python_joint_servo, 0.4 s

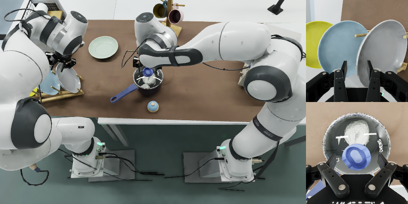R joints 26 13 27 -106 -6 118 62, 370 76 131, 0 0 -100, -8 -100 0, 88. L joints 1 -30 -8 -147 35 102 -29, 334 543 193, -17 61 -77, 20 -74 -64, 43. Camera -207 19 930, 44 3 -90, 3 -100 -1
right.servo_j([0.459, 0.231, 0.469, -1.859, -0.106, 2.066, 1.081])
right.gripper.move(0.088)
left.servo_j([0.012, -0.526, -0.135, -2.561, 0.607, 1.786, -0.515])
left.gripper.move(0.043)

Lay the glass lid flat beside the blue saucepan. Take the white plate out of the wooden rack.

right.servo_j([0.460, 0.237, 0.467, -1.876, -0.111, 2.089, 1.087])
left.servo_j([0.015, -0.542, -0.122, -2.600, 0.618, 1.828, -0.519])
